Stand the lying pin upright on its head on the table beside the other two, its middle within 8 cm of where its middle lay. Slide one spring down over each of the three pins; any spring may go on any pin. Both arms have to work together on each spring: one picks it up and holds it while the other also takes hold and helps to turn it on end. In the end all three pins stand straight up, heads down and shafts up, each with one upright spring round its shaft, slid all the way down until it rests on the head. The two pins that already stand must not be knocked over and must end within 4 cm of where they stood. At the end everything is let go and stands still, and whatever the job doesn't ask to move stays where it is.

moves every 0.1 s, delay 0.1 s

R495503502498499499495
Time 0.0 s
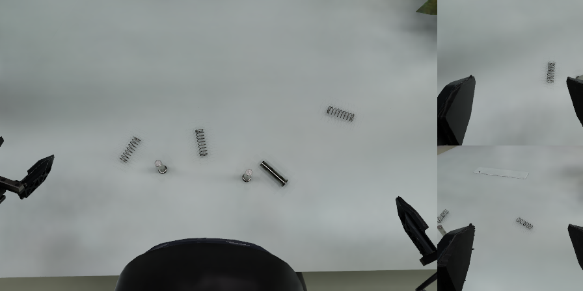C576 R569627272461526588592507538080e556634206 L430633286529561573595494468080e428627222

R490506503497497497495
R486509504495496496500
R486510504495496496500e502492489
R489508504496497497500e503491488
R487506505497496497493
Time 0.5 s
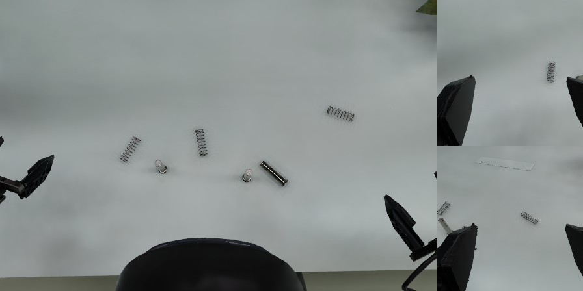C576 R565631273459533585591506541076e556633204 L430633286529561573595494468080e428627222

R485506506497495496493
R485508505495495495500
R486510504494496495500
R486510504495496496500
R486510504495496496500
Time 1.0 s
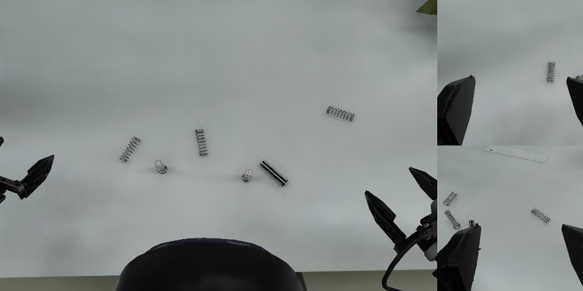C576 R558634275455540580588504548069e558631203 L430633286529562573595494468080e428627222

R491507503496497497500e507494497
R491507503496497496493e508493497
R489507504496497496493
R485507505496496497500
R485509504495496496500
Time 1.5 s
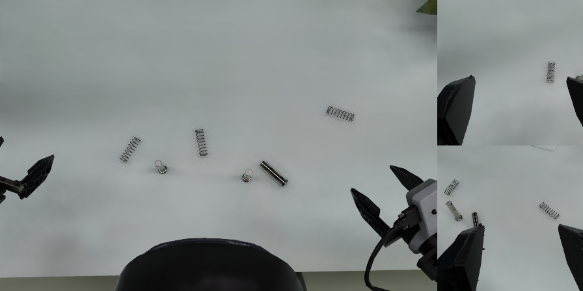C576 R554637276454547575586502552063e560630203 L430633286529561573595494468080e428627222

R486510504495496496500
R486510504495496495500
R491507503496497497500e510495503
R491507503496497497494e511494504
R489507504496497497494
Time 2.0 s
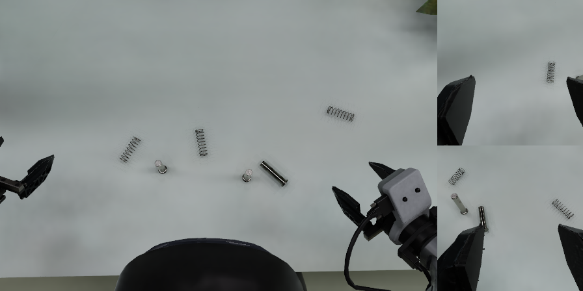C576 R549641278453555569583500556060e564629206 L430633286529562573595494468080e428627222

R486509504495496497500
R485509504495496496500
R486510504495496496500
R486510504495496496500
R490507502497497497500
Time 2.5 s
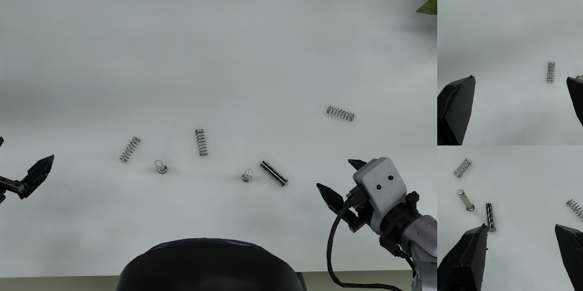C576 R542645280451562562579501561057e568628211 L430633286529562573594494468080e428627222

R490506502497497497493
R488506503497496496493e511495514
R484507504496495496500
R484508502495495496500
R485508502495496496500
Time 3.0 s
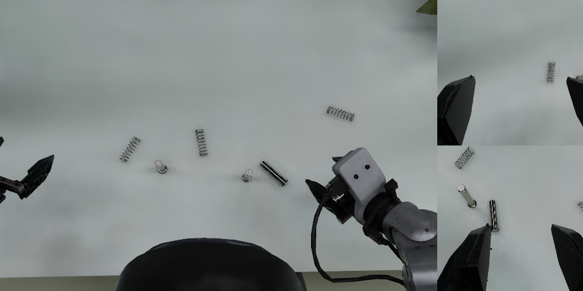C576 R538648281453567557577500564051e571628218 L430633286529562573594494468080e428627222

R487508501495496496500
R488507501496496497500
R491506501497497497493
R492506502497497497493e506495513
R493505503498498497500e506494512
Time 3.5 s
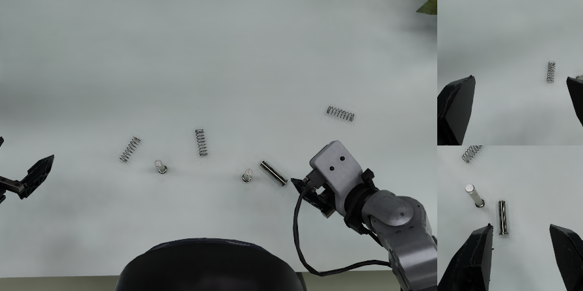C576 R533651282454573551573499568045e571629226 L430633286529562573594494468080e428627222

R493504502497498498500
R493503502
R496504502498499498500
R496504502
R495502503499498499500e504495510
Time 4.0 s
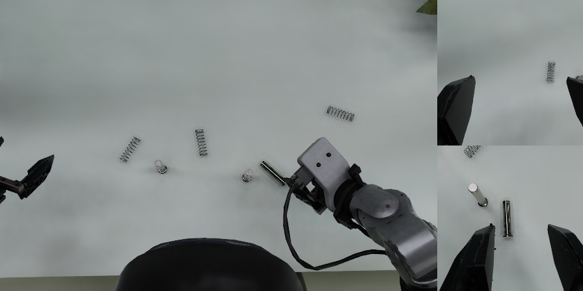C576 R531653283454576547571500570044e572628230 L430633286529562573594494468080e428627222

R496502503498499499500e505493509
R495501503
R494501503499499500500
R496502503499499499500
R496502503499498498500
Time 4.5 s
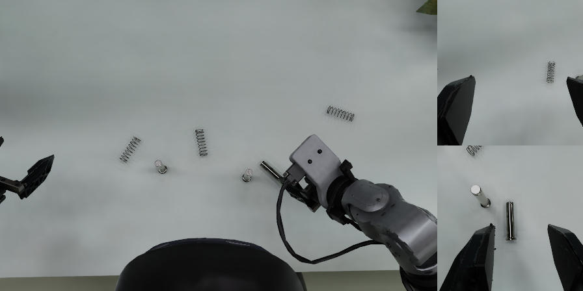C576 R529654283455578544570501571044e573626234 L430633286529562573594494468080e428627222

R496502503e504493509
R496502503499499499500e505491509
R494501503498498500500
R494500504
R499499503
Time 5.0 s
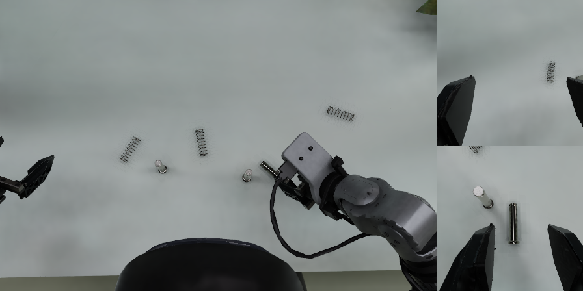C576 R527656283455580540568501573044e573625237 L430633286529562573594494468080e428627222

R500499502
R500498503
R501498503
R500497503
R500497503
R500498502
hold
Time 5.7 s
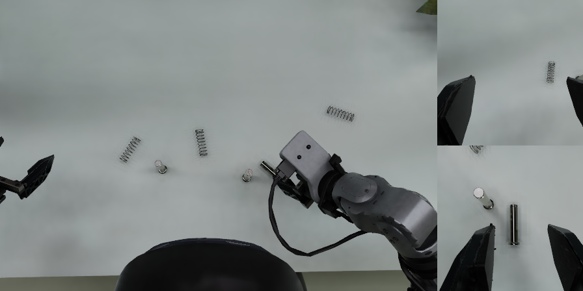C576 R527656284455580540568501573044e573625238 L430633286529562573594494468080e428627222

hold
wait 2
R499506500500501499485
R497512500499501498485
R496516499498500498491
R497517499498500497500e503496501
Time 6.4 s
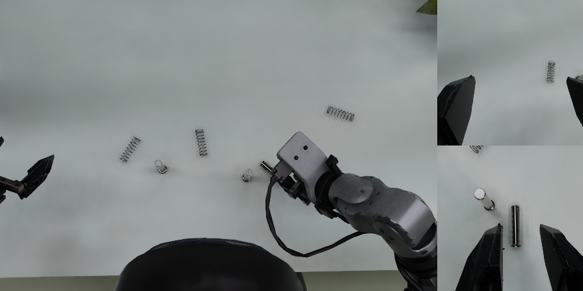C576 R526658283456581539568502573030e573626238 L430633286529562573594494468080e428627222

R498514500498500497500e505493502
R498513499
R496512497
R499511498
R501510499
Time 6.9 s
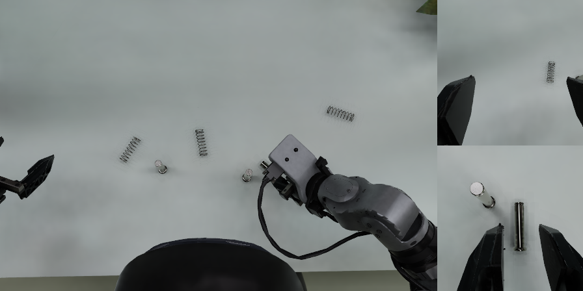C576 R525664283458582539569501572029e573625238 L430633286529562573594494468080e428627222

R501509499
R500509500
R500508499
R500508499e503496499
R500507499e503496499
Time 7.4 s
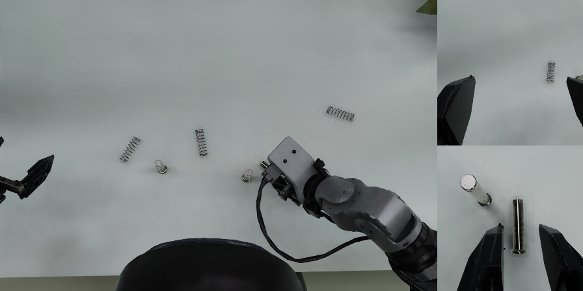C576 R525667283459582539569501572029e573625237 L430633286529562573594494468080e428627222

R500507499
R499506500
R501506499
R500506499
R500507499
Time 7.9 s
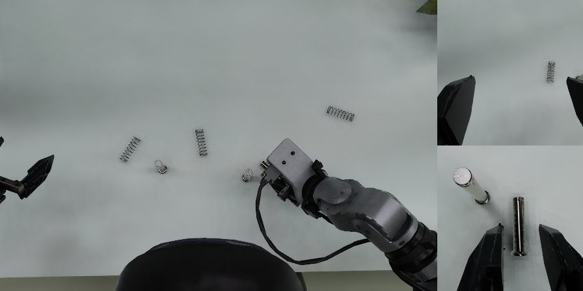C576 R525669283459582539569501572029e574625237 L430633286529562573594494468080e428627222

R500507499
R499507498
R499506498
R499504499
R499502499
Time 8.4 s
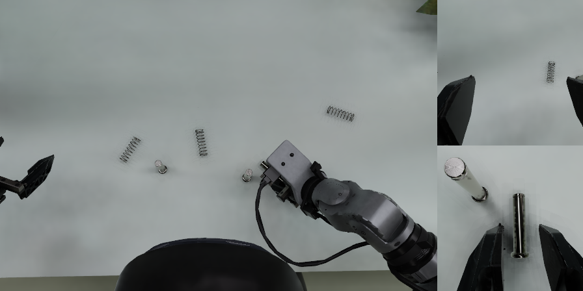C576 R525672284459583539569500572029e574625237 L430633286529562573594494468080e428627222

R499501498
R498501498
R498501498
R499500499
hold
hold
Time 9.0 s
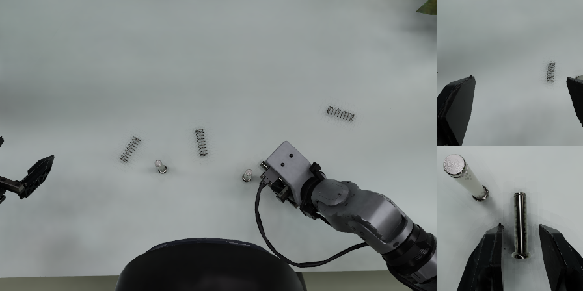C576 R525672283459583538569501573029e574625236 L430633286529562573594494468080e428627222

R500502500
R500504500
R500504500
R501505500
R500505500
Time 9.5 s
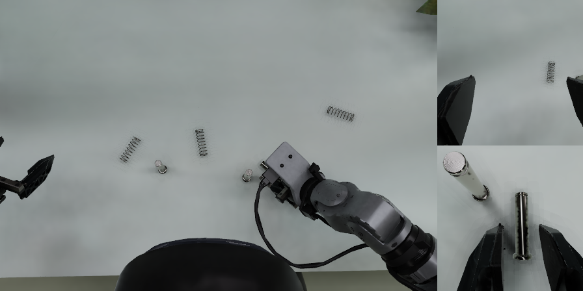C576 R525673283459583539569500573029e573625236 L430633286529562573594494468080e428627222

R500504500
R500504500
R501505500
R501505500
R500505500
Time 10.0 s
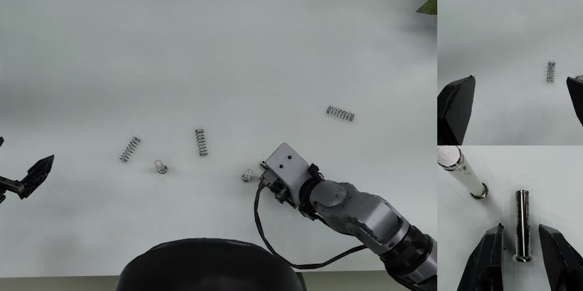C576 R525675283459583539569500573029e573625236 L430633286529562573594494468080e428627222

R500505500
R501505499
R502507498
R500500500500500500500
R500500500
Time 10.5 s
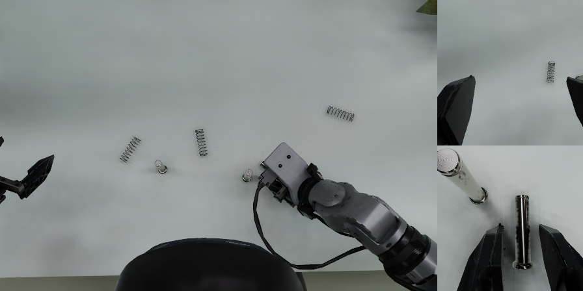C576 R524675284457581540568500573029e573626236 L430633286529562573594494468080e428627222

R501499499
hold
hold
hold
hold
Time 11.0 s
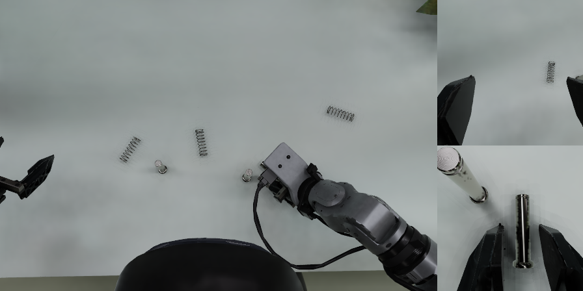C576 R524675284458582540568500573029e573626236 L430633286529562573594494468080e428627222

R502500498
R504500497
R504500497
R503500499
R501500500501500500471
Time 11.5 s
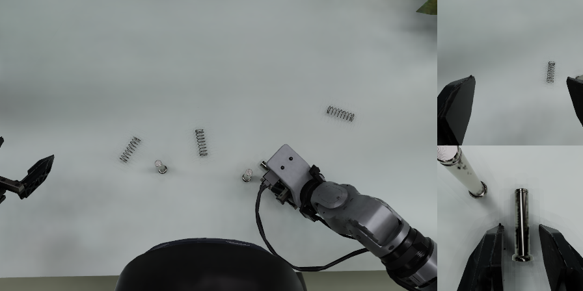C576 R525675283458582540568500573029e574625235 L430633286529562573594494468080e428627222

R501500500501500500471
R501500500500500500484
R501500499500500500489
R501501499500500500489
R500500500500500500489
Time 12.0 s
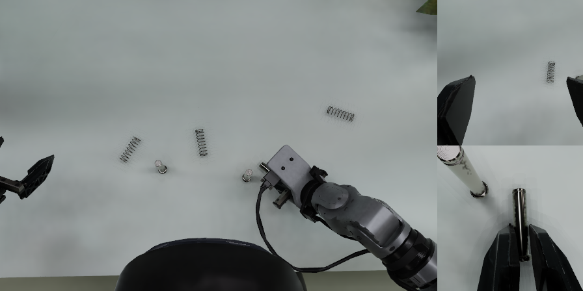C576 R525674283457581540569500573012e574625235 L430633286529562573594494468080e428627222

R500494500 L503500500500502499500
R500488500 L505499500501503498500
R499483501501500501490 L507499500501504497500
R498481502 L508499500502504497500
R499481502502500502490 L508499501502505497500
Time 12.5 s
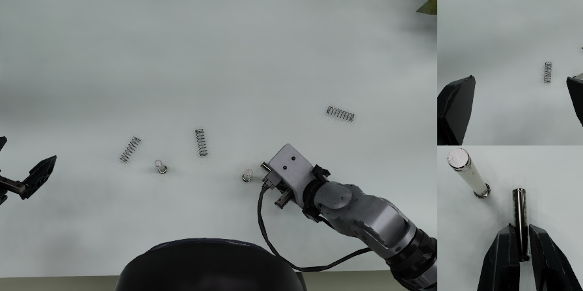C576 R525670283458581540568500573012e575624235 L432633286532560573593492465080e428628222

R499482501 L508498501502504497500
R499482502 L508498501502505497493
R499483501501500501490 L509498501502505497493e499498497
R499482501502500501490 L510498501502506497500e499498497
R499481501 L510497501502505496500
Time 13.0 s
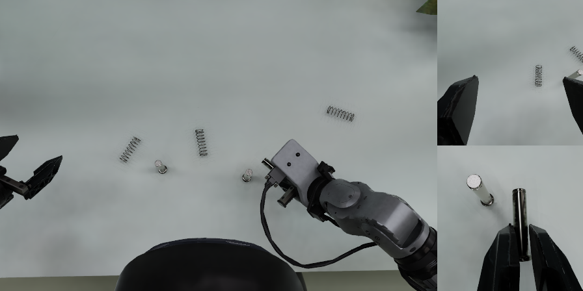C576 R525663283456580541568500573012e576622236 L435633287540557572590489458074e429628222

R498481502502500502490 L509496501503505496500
R499481501 L509497501502505496500
R499481501 L509497501502506496500
R499484501 L508498501502505497500
R496485502502499503490 L511498500502506496500
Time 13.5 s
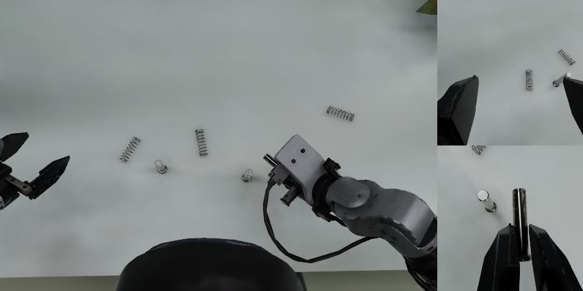C576 R525656283455579542568499573012e576620238 L439633287547553570587486452074e429629222

R493486502503497504490e506488501 L514498500503507495500
R492484503505495505490e507487501 L516497501503509494500
R490483503505494506490 L516497501503509494500e500500499
R489486502503495506490 L513498500503507495500e499499498
R492487505505496504490 L514498500503508495492
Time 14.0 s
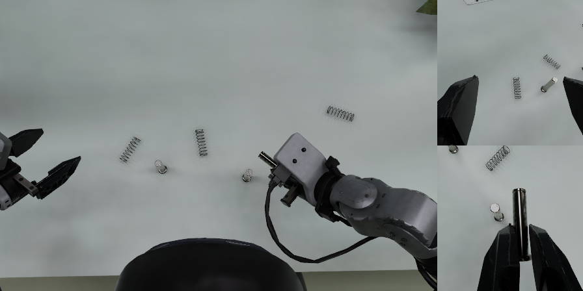C576 R522650283448574542563500578012e578617238 L444632287558547567580482443074e430630222

R490486505505494505490 L516497501503509495492
R488485505506493506490 L517497500503510494495
R488485506507493506490 L518497500503510493500
R487485506507493506490 L518497500504510493495
R488485506507493506490 L519496500504510493495
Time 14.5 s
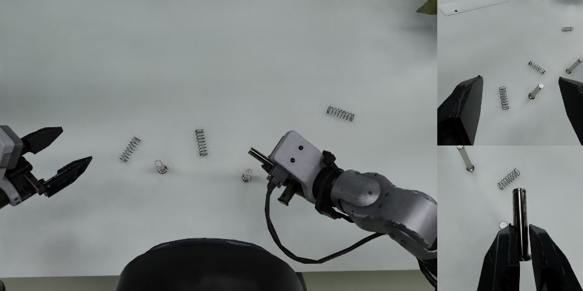C576 R517645284438567541555499584012e578617239 L450631288569539561571479433064e431631223

R487486505506493506490 L518496499504511493500
R487486506506493506490 L518496499503511493500e499499503
R487486506506493506490e501496504 L518497500503511493500e499499502
R487486505506493506490e501496504 L519496500503510493500
R487486505506493507490 L518496500504510493500
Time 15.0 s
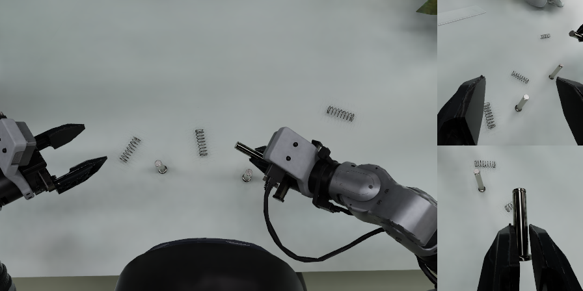C576 R511639285428558538545497589012e578616241 L457631288580529552559476423061e432632224

R488486505506493507490 L518495500504510493500
R488486506506493506490 L518496499504511493492
R487485505507492506490 L519496499504511493492
R487485505506492506490 L519496499504510493495e500499505
R487486505506493507490 L518496499504510493500e499498505
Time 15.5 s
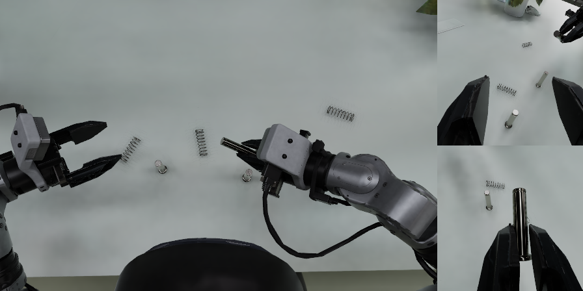C576 R506634286419549533534493594012e577616243 L464630288589519542546476414053e433633227

R489487505505494506490 L518495499504511493495
R490488504505495505490 L519495499504511492500
R491489504505495505490 L520494499504512492500
R492490504504495505490 L517495498503510493500
R495493504503497503490 L517495499503510493500
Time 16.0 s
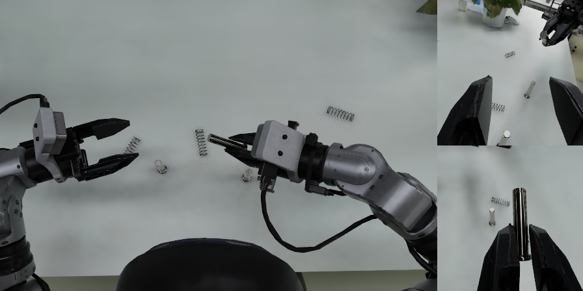C576 R502630287413541528526490596012e576617245 L471629289595509529530477407049e434634231

R498495503 L517496498504510493500e501499509
R499497502 L518495499504511493500e500498510
R499497502 L517495498504510493500
R499497502 L516494499504509493492
R499497502 L514494499504508493492
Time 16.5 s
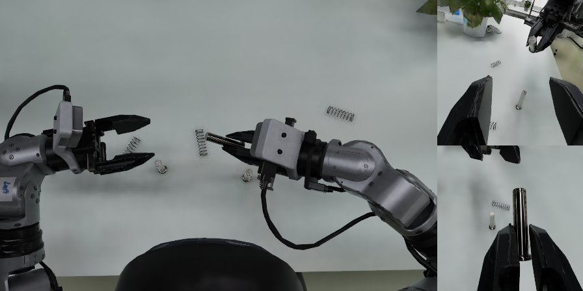C576 R501629287413540528525489596012e576618245 L478628289599499517516479404045e435634235

R499498502 L513495499503508494495
R499498501 L512496499503507495500e499496509
Re502495501 L511496499503507496500e497495508
Re503495501 L510494499503506495500
L509493500503505495500
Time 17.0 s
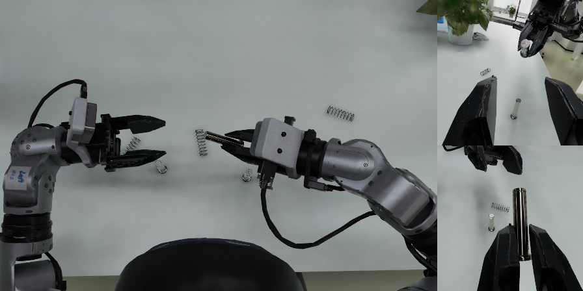C576 R501629288413540528525488596012e576617246 L482628289599493507506481402041e435634238

L508494499503505496495
L507494499503505496495
L507495499502504497500e498496507
L507495500502504497500e497495506
L508494499502505496500
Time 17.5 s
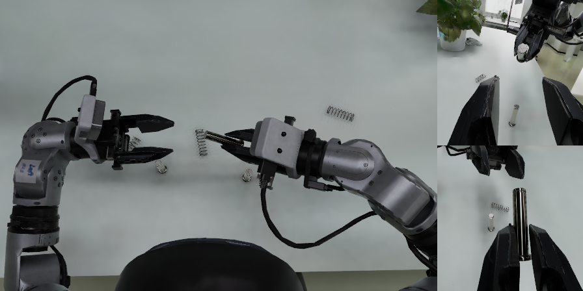C576 R501629288412540528525488596012e576617246 L485628289600490502500482402036e436634241

L508493500503504495500
L507494499503504496500
L507494500503504496500
L507494500503505496500
L507495500503505497500e499495509
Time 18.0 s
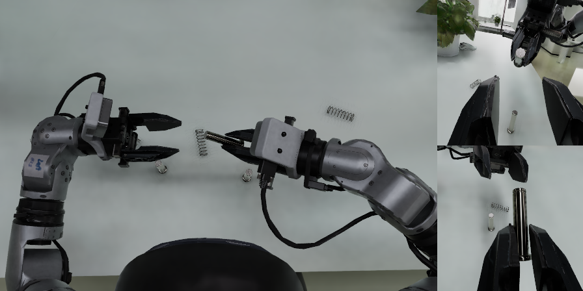C576 R501629288413540528525488596012e576616246 L487627289599485497495484401036e437634243

L507495500503504497500e498494508
L505494499502503497500
L504493500501502497500
L502494500
L501494501
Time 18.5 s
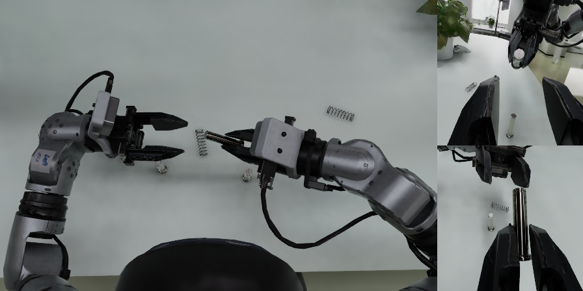C576 R501629288413540528525488596012e576616246 L489627288599485493491485401036e437633244

L501494501
L501494501
L501495500
L501497500
L500498499
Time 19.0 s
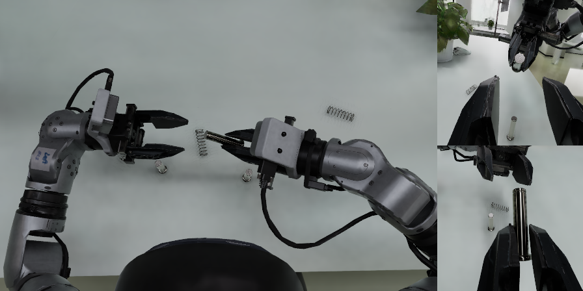C576 R501629288413540528525488596012e576616246 L489626289598484493491486401036e437632245

L500499499
L500499499
hold
hold
L506499500500500498500
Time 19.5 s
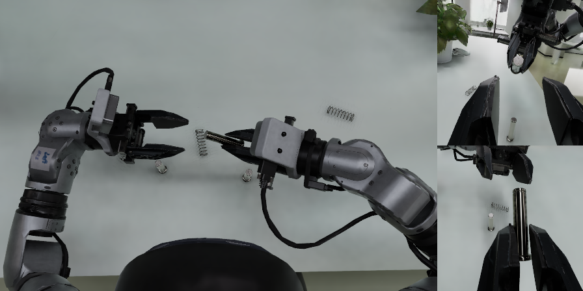C576 R501629288413540528525488596012e576616246 L489626289598483492490487401036e437633245

L511499499499500496500
L515499498499500495500
L514498498499500496500
L510499498
L509500498
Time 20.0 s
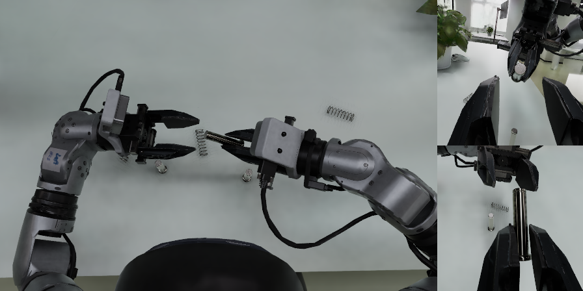C576 R501629288413540528525488596012e576616246 L494625289597479493490487401036e439634245

L510500498
L511500498
L509500498500501499500e498498502
L508500498e498497502
L507498499
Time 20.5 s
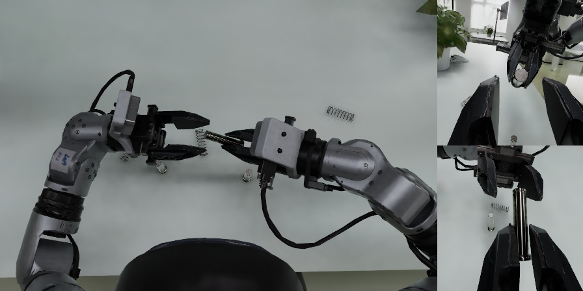C576 R501629288413540528525488596012e576616246 L497625288597478492489486402036e440635246

L508498499
L508497499
L507497498
L506499499
L504499499
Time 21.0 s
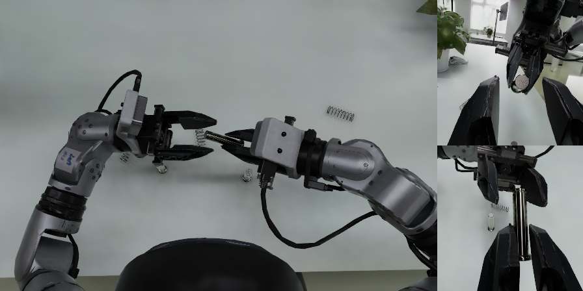C576 R501629288413540528525488596012e576616246 L499624288597478493490486401036e439634246

L503500500
L502500500500500500464
L501500500500500500464
L501500499500500500478
L501500499500500500490
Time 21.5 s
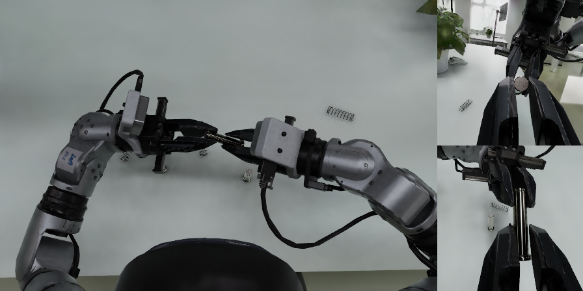C576 R501629288413540528525488596012e576616246 L500624288597477493489486402011e440634246

L501500499500500500490
L501500499500500500490
R500500500501500505490 L501500499501500504490
R499500500502500509490 L502499499502500509490
R499499501504500515490 L502499499504501515490
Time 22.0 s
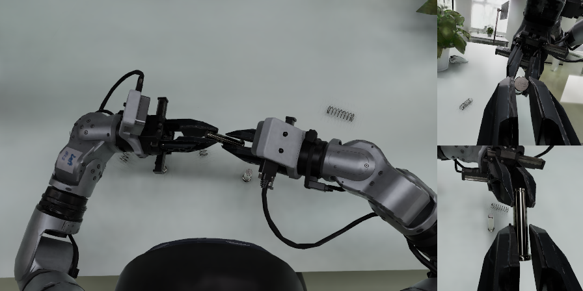C576 R501629288411535529527490596012e575619243 L500624288598482493491486402011e438633247

R499498501505500518490 L502498500505501518490
R499498501506500520490 L503499499505501520490
R499499500506500520490 L502499498505500521490
R499499500506500520490 L502500499505500521490
R499499499506499520490 L502501498505500521490
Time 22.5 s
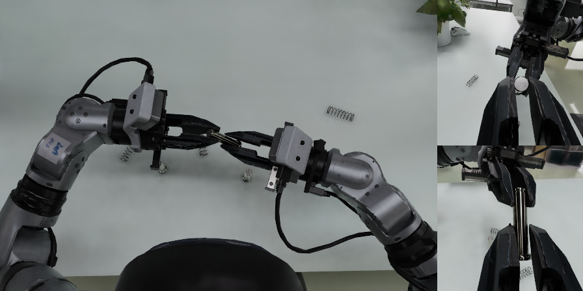C576 R501629288405506530530493595012e571628236 L501623288599512493494490401011e433625251

R499500499506499520490 L502502499504500521490
R498501499505499520490 L502502498504500521490
R498500498505500521490 L501502499503500521490
R498501498505500520490 L501503498503500521490
R498501497505499521490 L501504498502500521490
